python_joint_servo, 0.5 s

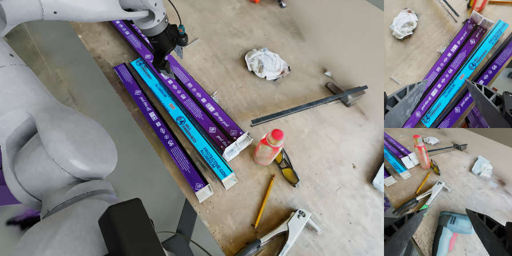R joints 8 15 -14 -136 62 41 24, 333 -214 172, 48 46 -75, 75 -66 8, 77. L joints 61 28 -46 -105 -51 29 -53, 310 461 173, 27 -12 -95, -71 -70 -11, 76. Camera 103 -13 735, 23 42 -88, 87 -49 0
right.servo_j([0.135, 0.268, -0.242, -2.369, 1.077, 0.722, 0.420])
right.gripper.move(0.077)
left.servo_j([1.068, 0.483, -0.794, -1.840, -0.889, 0.498, -0.922])
left.gripper.move(0.076)

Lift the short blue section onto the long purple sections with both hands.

right.servo_j([0.122, -0.429, -0.248, -2.320, 1.310, 0.907, 0.137])
right.gripper.move(0.070)
left.servo_j([1.259, 0.464, -0.862, -1.770, -0.565, 0.281, -1.043])
left.gripper.move(0.069)
